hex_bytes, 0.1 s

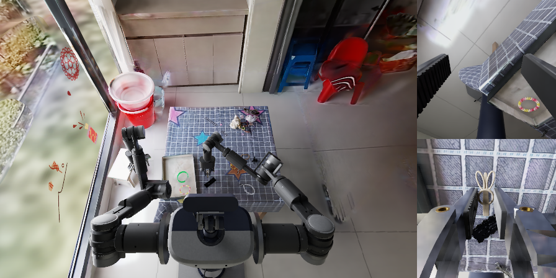R -22 1365 630, -1 100 0, 100 1 5, 18. L -412 1243 605, 1 100 -9, 75 5 65, 74. Camera 1401, -1 84 55, 100 1 0

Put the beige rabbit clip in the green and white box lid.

8237D27B382980B851FFF80080080080080080004C
